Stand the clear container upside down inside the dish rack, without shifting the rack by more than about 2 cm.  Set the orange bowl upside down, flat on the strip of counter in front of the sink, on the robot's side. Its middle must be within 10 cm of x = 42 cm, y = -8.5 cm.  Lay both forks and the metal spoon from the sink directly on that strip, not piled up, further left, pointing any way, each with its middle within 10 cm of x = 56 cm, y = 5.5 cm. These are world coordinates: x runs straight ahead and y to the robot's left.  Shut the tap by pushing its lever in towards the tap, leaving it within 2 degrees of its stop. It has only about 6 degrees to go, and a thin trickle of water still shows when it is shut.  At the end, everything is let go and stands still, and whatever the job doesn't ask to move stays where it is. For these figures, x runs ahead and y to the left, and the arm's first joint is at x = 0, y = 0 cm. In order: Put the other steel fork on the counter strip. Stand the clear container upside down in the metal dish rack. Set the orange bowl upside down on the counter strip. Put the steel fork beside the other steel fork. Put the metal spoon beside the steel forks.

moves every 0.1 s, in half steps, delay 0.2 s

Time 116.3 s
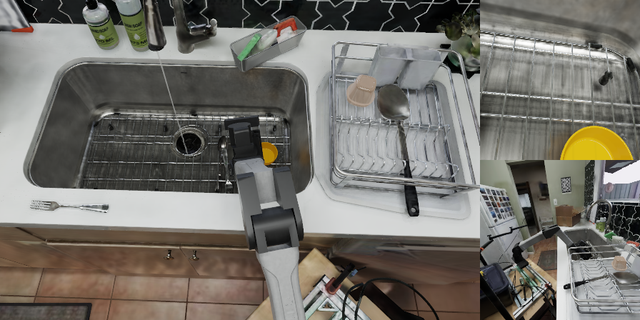C563 R513731371512569571598481502028

R518510527506506502500
R517508525506506502500
R517506525506506502500
R519508521504506500500
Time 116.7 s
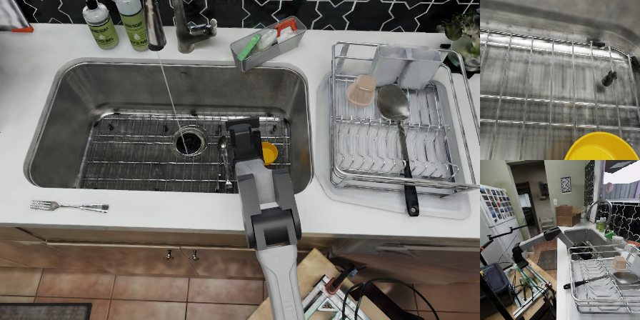C563 R514735373512569572598481501028

R519510519504506500500
R521510519504504500500
R519508517504504502500
R519502515504504502500
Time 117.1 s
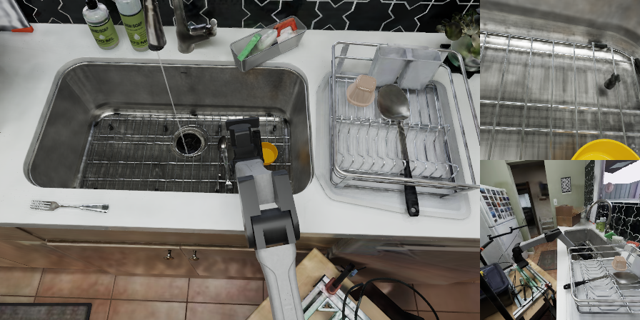C563 R514737375513568572598481501028

R517496515
R515494515504504502495
R515492515504504502495
R515494513504504502490
